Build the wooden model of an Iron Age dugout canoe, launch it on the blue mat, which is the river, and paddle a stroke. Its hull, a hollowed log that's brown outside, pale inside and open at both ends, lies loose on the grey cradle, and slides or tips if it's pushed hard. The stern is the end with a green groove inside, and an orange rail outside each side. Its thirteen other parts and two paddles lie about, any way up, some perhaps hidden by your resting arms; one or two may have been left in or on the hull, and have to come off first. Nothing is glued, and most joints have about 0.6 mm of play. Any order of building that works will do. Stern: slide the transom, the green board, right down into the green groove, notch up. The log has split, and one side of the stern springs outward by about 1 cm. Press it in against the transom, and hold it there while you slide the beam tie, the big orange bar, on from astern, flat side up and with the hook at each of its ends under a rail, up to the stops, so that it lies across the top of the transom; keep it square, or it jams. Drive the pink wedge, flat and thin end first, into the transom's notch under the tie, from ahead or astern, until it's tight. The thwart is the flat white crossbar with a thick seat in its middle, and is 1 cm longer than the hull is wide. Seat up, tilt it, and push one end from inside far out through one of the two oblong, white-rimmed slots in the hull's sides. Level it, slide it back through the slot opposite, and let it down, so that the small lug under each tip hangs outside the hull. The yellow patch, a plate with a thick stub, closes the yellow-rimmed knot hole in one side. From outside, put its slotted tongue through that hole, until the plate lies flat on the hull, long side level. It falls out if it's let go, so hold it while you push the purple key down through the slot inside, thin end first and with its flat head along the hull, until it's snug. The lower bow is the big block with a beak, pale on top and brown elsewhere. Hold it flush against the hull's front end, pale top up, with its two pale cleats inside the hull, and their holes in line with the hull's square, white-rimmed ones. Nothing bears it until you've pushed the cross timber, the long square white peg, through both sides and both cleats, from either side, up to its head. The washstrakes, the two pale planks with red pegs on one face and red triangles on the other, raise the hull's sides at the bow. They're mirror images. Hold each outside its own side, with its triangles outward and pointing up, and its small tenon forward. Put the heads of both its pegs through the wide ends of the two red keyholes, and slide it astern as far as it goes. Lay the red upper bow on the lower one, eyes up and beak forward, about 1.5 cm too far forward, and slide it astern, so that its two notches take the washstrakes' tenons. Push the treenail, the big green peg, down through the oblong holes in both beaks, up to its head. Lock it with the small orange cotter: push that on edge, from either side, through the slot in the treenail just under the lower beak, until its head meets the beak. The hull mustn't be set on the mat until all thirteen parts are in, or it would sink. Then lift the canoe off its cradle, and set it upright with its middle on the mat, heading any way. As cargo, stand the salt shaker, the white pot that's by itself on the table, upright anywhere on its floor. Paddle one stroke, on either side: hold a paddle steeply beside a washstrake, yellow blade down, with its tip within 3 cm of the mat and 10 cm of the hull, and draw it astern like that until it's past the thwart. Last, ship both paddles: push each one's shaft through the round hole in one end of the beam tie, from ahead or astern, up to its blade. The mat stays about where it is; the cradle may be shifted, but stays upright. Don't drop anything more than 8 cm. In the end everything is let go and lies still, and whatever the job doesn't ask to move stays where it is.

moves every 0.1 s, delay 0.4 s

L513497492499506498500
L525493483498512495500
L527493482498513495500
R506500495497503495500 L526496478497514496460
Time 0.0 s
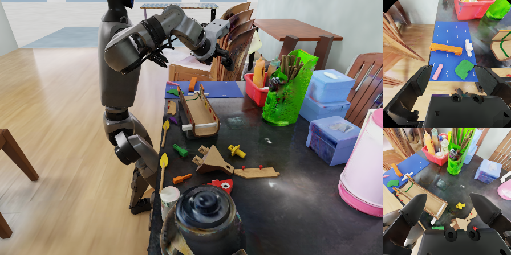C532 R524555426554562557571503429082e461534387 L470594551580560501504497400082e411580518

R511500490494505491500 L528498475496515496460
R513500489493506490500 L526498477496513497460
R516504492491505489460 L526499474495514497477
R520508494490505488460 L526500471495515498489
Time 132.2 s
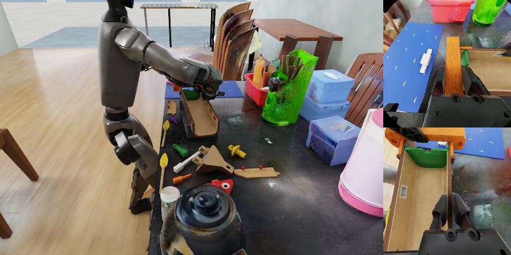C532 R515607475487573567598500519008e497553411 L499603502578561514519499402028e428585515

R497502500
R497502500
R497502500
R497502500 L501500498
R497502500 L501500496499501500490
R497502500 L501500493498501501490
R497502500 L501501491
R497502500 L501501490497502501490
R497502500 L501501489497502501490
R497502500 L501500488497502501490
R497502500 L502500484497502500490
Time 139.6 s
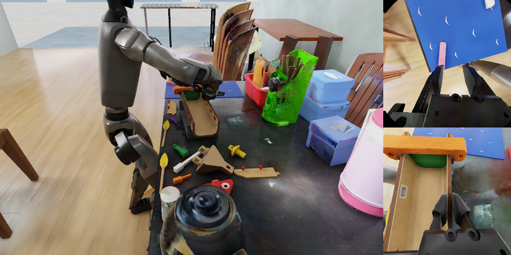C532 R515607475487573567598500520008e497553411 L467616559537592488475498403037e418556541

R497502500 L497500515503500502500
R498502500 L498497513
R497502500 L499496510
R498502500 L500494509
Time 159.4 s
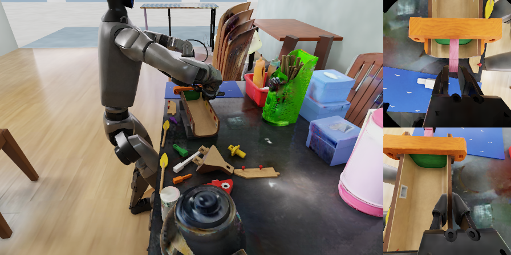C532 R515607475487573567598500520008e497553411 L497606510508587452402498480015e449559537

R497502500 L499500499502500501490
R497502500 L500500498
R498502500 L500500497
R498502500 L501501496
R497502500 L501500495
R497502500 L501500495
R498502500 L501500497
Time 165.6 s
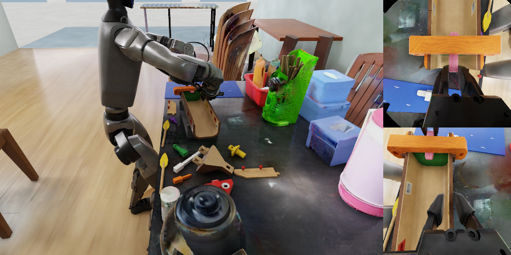C532 R515604470485575564598502520020e496550408 L498606501508586449402498481016e452560535

R502494502 L501500502
R502494502 L501501502
R502494502 L501501502
R502494502 L500492507
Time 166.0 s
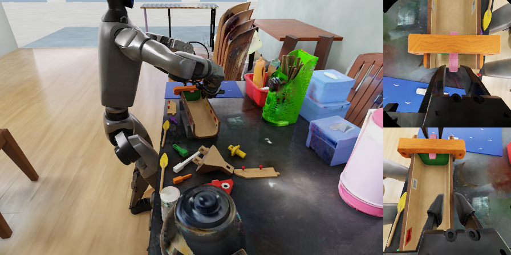C532 R515602468485575565598502520020e495548406 L498606502508586450402498481028e452560535

R502494502 L499483512
R502496501 L499476515
R502497501 L500473514
R502497501 L502486514503505497500
R502497501 L504499513507511494500
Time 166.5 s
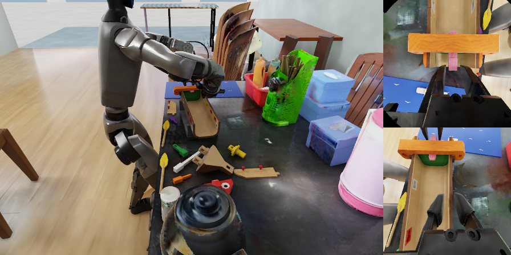C532 R515601468485574565598502521020e495547406 L497605503508586450402498480028e451559535

R501496501 L506509513510516491520
R501497501 L505512514512517490520
R501497501 L506511513512518490512
R502497501 L506509513512518490500
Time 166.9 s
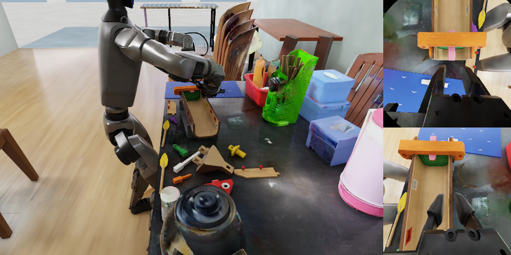C532 R515601468485574565598502521020e495547406 L497599507507587451401499484028e450556538

R502497500 L506509512512518490500
R502497500 L505509512512518489500
R502497501 L506509512512518489500
R502497501 L506508512512518490500
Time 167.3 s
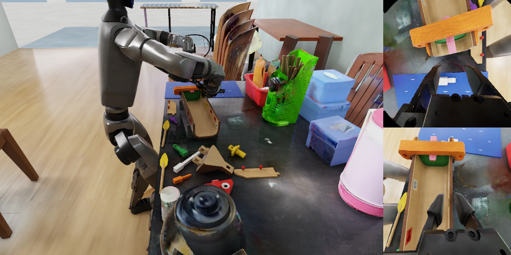C532 R515601469485574565598502521020e495547406 L498602511507592461401510506047e450556538

R502497500 L506507512512517490500
R502497500 L505508511512517490500
R502497501 L505508510512518490500
R502497500 L505507512512518490500
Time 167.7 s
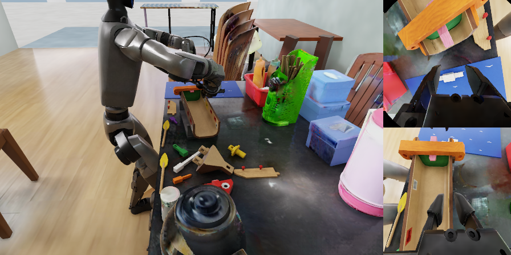C532 R515601469485574565598502521020e495547406 L499606514510595471406519530048e451555537

R502497500 L505507512512518490500
R502497500 L505507512512517490500
R502497501 L505507511512517490500
R502497500 L505506511512518490500
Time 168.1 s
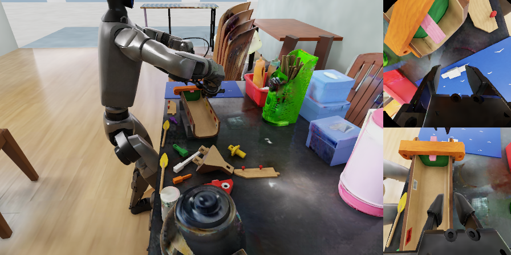C532 R515601469485574565598502521020e495547406 L500608517515597481418523552048e451555537

R501498500 L506506510512518490500
R501498500 L506506511513518490500
R501498500 L505506511513518490500
R501498500 L505506511512518490500
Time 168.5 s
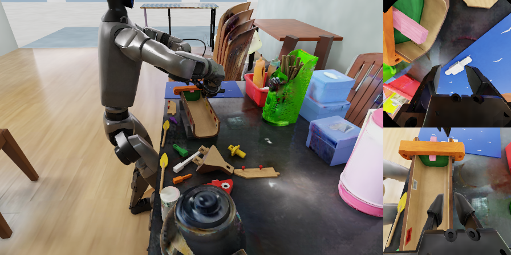C532 R515601469485574565598502521020e495547406 L501611520523597490434523571048e451555538

R501498500 L505507510512518490500
R501498500 L504508510512518491500
R501498500 L503508510512517492500
R501498500 L503507510511516492500
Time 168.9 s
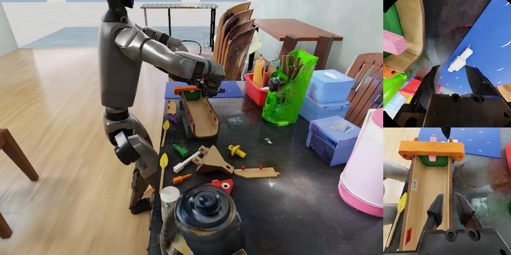C532 R515601469485574565598502521020e495547406 L502613523532595497454519587048e450554538

R501498500 L502506508508512494500
R501498500 L502506509508511494500
L503506508508511494500
L503506509508511494500
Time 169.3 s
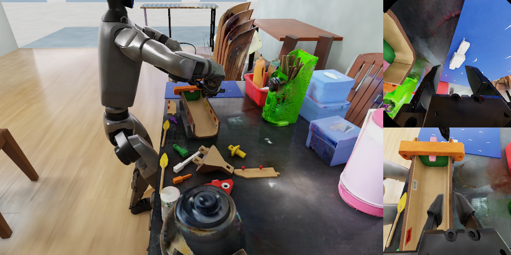C532 R515601469485574565598502521020e495547406 L504616525542591501475511596048e449554539

L502504506505507496500
L500502505503503498500
L500501504
L499501503
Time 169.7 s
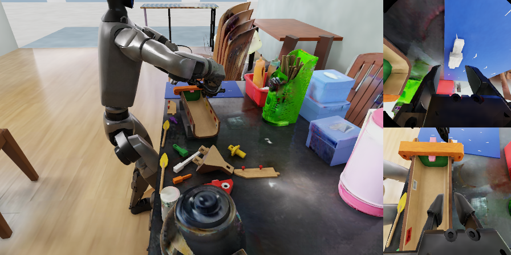C532 R515600469485574566598502520020e495547406 L505618527548588502490503599048e448555539

L499501503
L499501503
L500501503
L500501503
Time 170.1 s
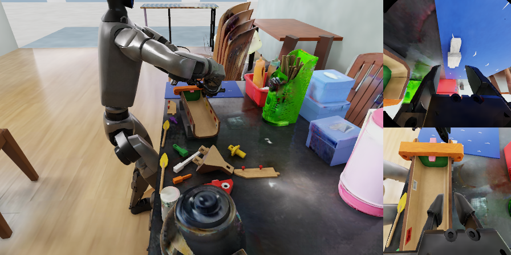C532 R515600469485574566598502521020e495547406 L505618528550586502495500600048e448555539

L500501503
L500501503
L500501503
L500501502
L499501501
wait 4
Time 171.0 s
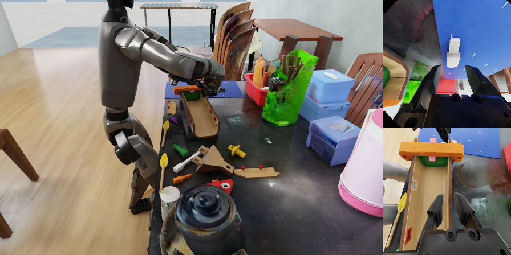C532 R515600469485574566598502521020e495547406 L505618528550586503494500600048e448555539

L505505502
L509510503500500499500
L509510504
L508508504
L507509503
L507509502
L506508503501499499500
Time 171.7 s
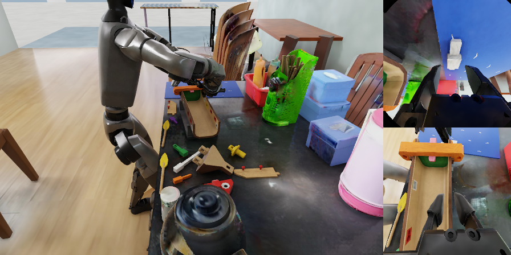C532 R515600469485574566598502521020e495547406 L506620528551586502495500600048e449556538

L504505503
L504505502
L504506501
L503505501
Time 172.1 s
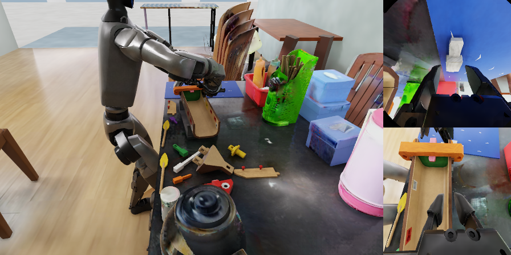C532 R515600469485574566598502521020e495547406 L509623529551586503494500600048e452558536

L502504501
L502503501
L502502500
hold
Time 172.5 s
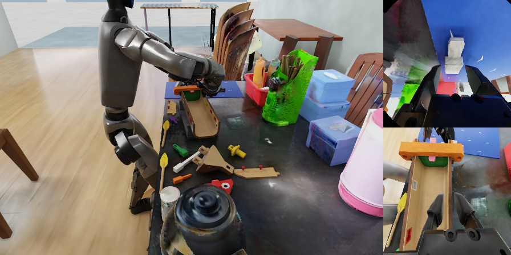C532 R515600469485574566598502521020e495547406 L510625529552585503494500600048e453560534

hold
hold
L500500500500501500460
L500500500500501500460
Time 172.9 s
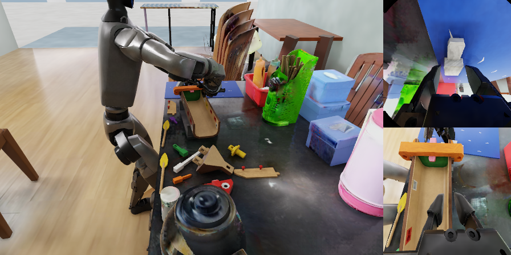C532 R515600469485574566598502521020e495547406 L511626529552585504494500600048e453560534

L500500500500500500466
L500500501500500500474
L500500501500500500474
L500500501500500500474
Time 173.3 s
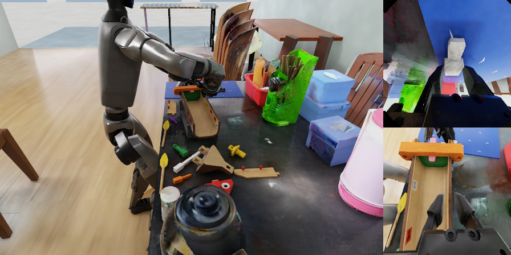C532 R515600469485574566598502521020e495547406 L511626529552585503494500600031e453560534

hold
hold
hold
hold
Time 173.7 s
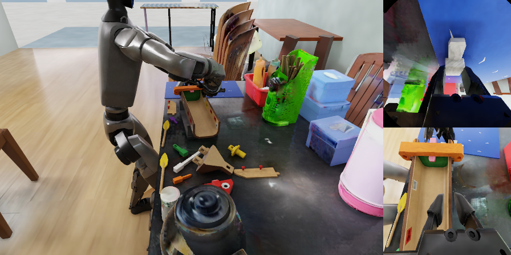C532 R515600469485574566598502521020e495547406 L511626529552585503494500600028e453560534

R504500488 L500487500
R507500476500501500500 L500475500
R509501472499501500506 L503465490496502498490
R508501475499500500506 L507463478491504494490
R506502479 L508462473489505493490
R504502484 L507473480492504494490
R503502491 L503473478492503496490
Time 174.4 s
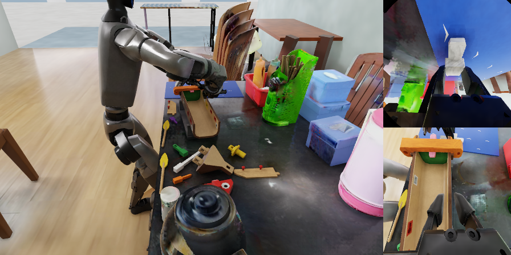C532 R517600464485574566598502520021e494546405 L511621530552585503495499600028e452557536

R501502496 L498471476490503497490
R501502497 L496463472488504496490
R500502497 L498473478491503497490
R500502497 L499474475491501498490
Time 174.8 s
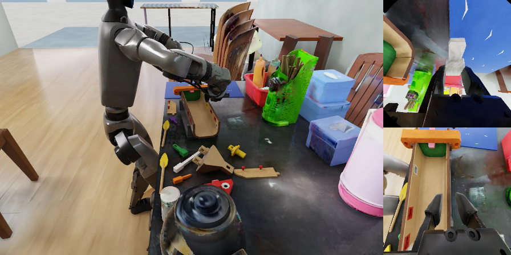C532 R518600458484573566598503520026e492545403 L512611524557582493500508600028e450552539

R500502497 L500472471491500498490
R501503497 L500466466489499498490
R501503497 L500475475491499498490
R501503497 L498477475491499500490
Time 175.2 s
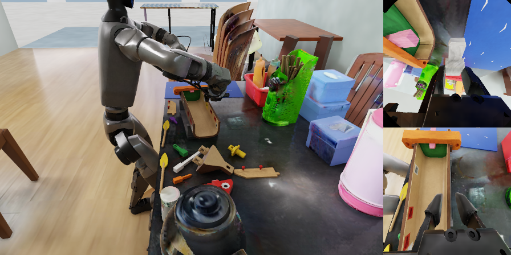C532 R518600458484573566598502521026e492545403 L511602517559579484503518598028e448549541

R500503498 L496476471492499502490
R500503498 L493472463490499504490
R500503498 L495479472492499503490e506503497
R500503497 L493483472493498505490e508504495
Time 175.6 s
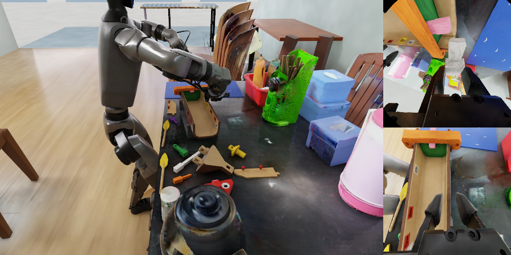C532 R518600458484573566598502521026e492545403 L510594508560577476503527596027e448547541

R500503497 L491483468493498507490
R500502498 L488482460492499510490
R500501499 L492486472494498507490
R500501499 L490492472496498510490
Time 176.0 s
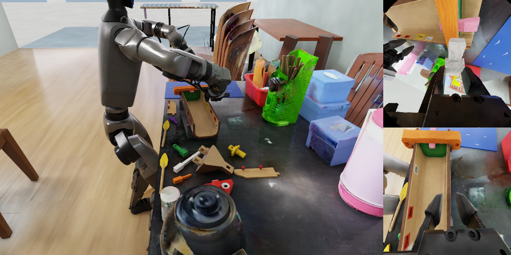C532 R518600458484573566598502521026e492545403 L509588499557577472500535594027e451547540

R501502498 L488495469497497514490
R501502498 L488496468497498514490
R501501499 L488505472501496516490
L489511472505494517490
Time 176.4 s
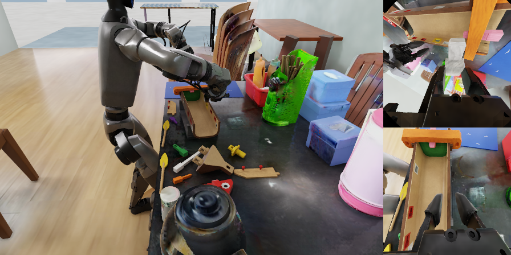C532 R518600458484574566598503521026e492545402 L506584488550580468495540591027e456548537

L489522473510495517490
L490530482513494515490
L494525492511496510490
L503519499513496502490
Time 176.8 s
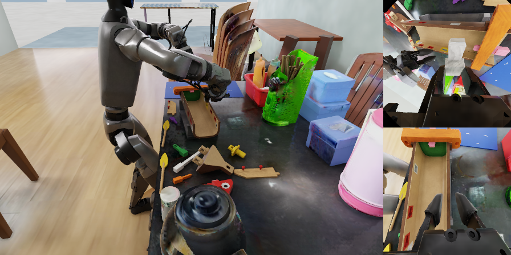C532 R518600458484574566598502520026e492545402 L502584477537587469486539591027e463549530

L511515504517497495490
L510510503513499495490e510488485
L506511504510500496490e507488490
L501512503507500498490
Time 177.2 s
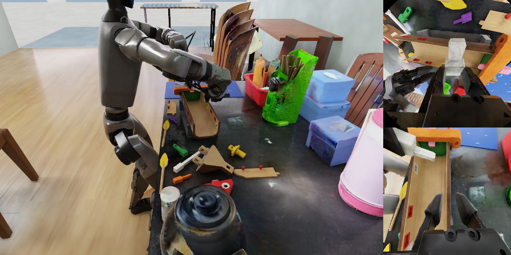C532 R519600457484574566598502520026e492545403 L498593471523596482477524594027e471551520

L497515499505501500490
L500511499504501499490
L501509499504501499490
L500508499504501499490e503497493
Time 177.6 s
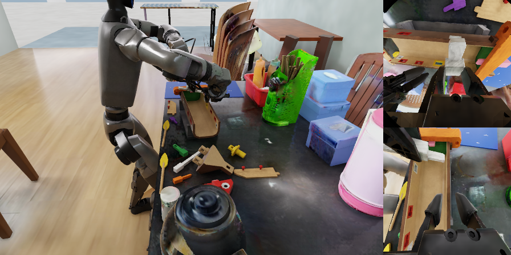C532 R519600457484574566598502520026e492545403 L501597472529596498477509597027e473548516

L500508499503501499490e503495493
L499508499503501499490
L498507498
L499503498
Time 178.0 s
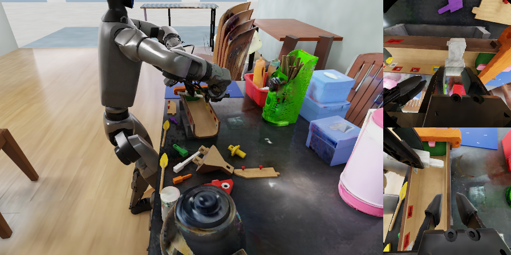C532 R518600457484574566598503520026e492545403 L501601472529596503478503598027e474549513

hold
L500499497
L500499497
L500499497
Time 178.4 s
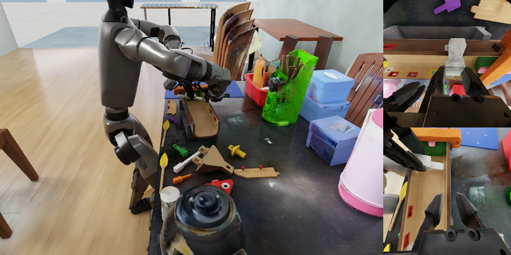C532 R518600457484574566598503520026e492545403 L501604473530595507479500598027e475548511

L500499497
L499499497
L500499497
L499499497
L499499498
L500499498
L500499498
L500499498
L499499498
L499499498
L499499498
L500499498
L500499498
L500499498
L500499498
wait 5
R499506504500501499500 L502499499501501499490
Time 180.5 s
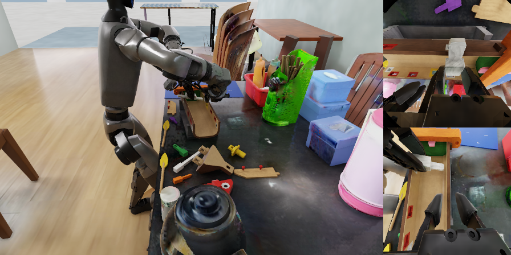C532 R518600457484574566598503520026e492545403 L501604472531595506479500598027e475549511

R499511507 L503499498
R499511506 L504499498
R498511505499501500500 L503498500
R499510503 L502498501
R498511504499502500500 L502498501
R498510503 L502498501
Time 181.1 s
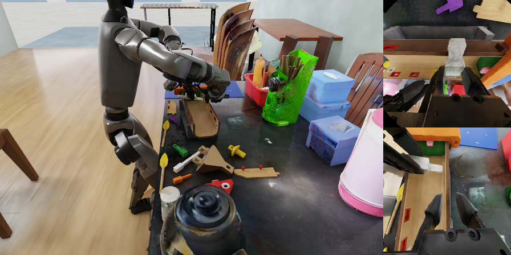C532 R518602459485574566598502520026e492546403 L501604471531595506480500598027e475549510

R498509503 L502498501e502492499
R498508505 L502498501e502491499
R498506503
R499505501 L498502500
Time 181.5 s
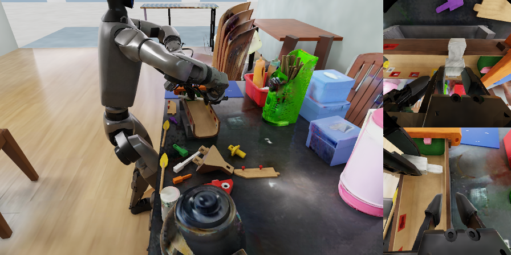C532 R518605461487574566598501518026e493548404 L501604471531595506480500598027e475548510

R499504501
R499503501
R499503500
R499502499
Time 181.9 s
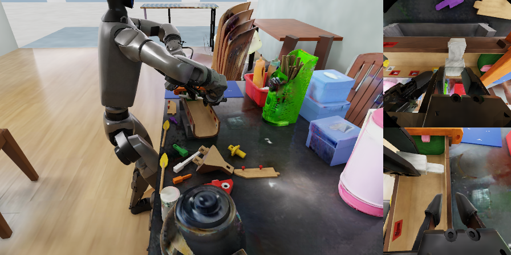C532 R518607463487574566598501518026e493550405 L502604471532595507480500598027e476547509

hold
R499501499500500499475
R499501499500500499475
R499501500500499500487
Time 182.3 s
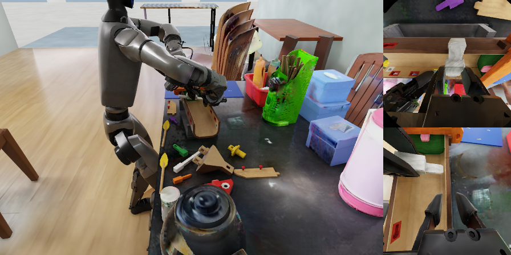C532 R518607463487574566598501517026e493550405 L502604471532595507480500598027e476547509

R501501499500500500493
R501501499500500500493
R500501500500500500493
hold
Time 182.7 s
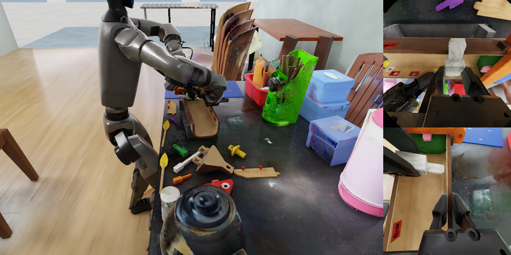C532 R517607463487574566598501518009e493550405 L502604471532595507480500598028e476547509

hold
hold
hold
L501499502500501500490
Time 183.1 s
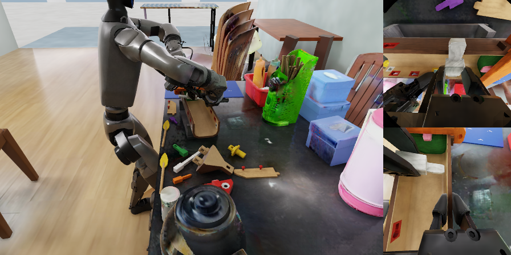C532 R517608463486574566598501519008e493550405 L502604471532595507480500598028e476547509

L501499504500501501490
L501499503
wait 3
L502500501
L504500501
L505501501
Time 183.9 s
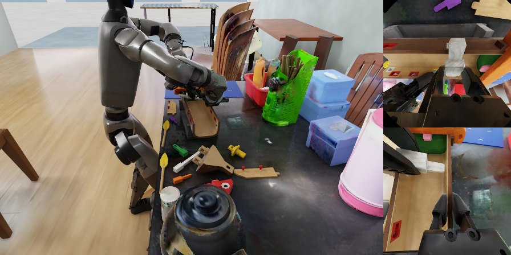C532 R517608463486574566598501519008e493550405 L502604472531595506482499598028e476546510

L506501501
L505501500
L504501499
L503501500
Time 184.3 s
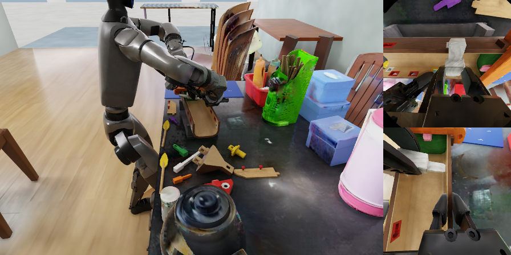C532 R517608463486574566598501519008e493550405 L502604472531595506482499598028e476546510

L503501501
L502501502
L501501502
L500501502
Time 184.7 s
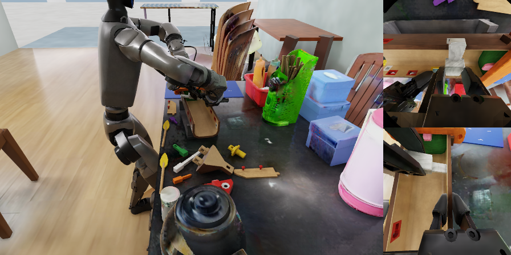C532 R517608463486574566598501519008e493550405 L504604472531595506481499598028e476546509

L500501502
hold
L500501501
L502501501
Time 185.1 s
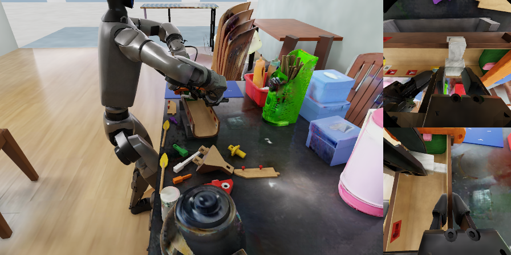C532 R517608463486574566598501519008e493550405 L505604472531595506482500598028e476546509

L503500502
L505500502
L506500502
L504501502
L501501501
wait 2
